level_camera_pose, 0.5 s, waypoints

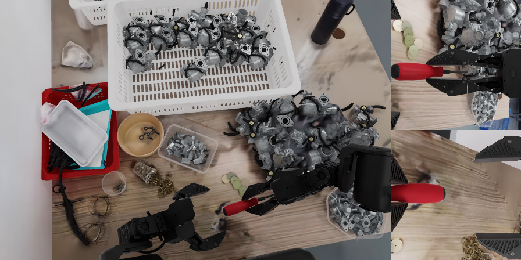R 150 901 112, -58 79 -20, -32 0 95, 24. L 63 871 91, 74 61 29, 35 1 -94, 108. Camera 999, 0 94 34, 100 0 0
R538725278442579480468500595024 L516718273574561529535501406108

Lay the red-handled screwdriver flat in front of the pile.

R538725278442579480468500595000 L517718271574562526533500405108
